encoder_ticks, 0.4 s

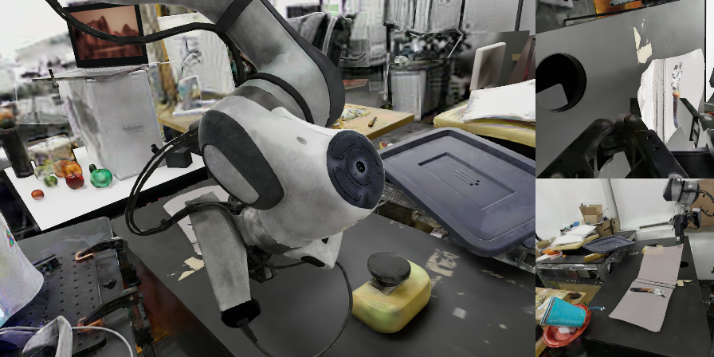R joints -41 27 -2 -118 30 103 -64, 380 -195 129, -10 74 -66, 3 67 75, 40. Camera 224 -651 477, 41 81 -43, 87 -49 -9
1578,2357,2024,708,2395,3216,1321,40

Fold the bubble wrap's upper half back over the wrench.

1728,2157,2061,602,2240,3250,1570,40
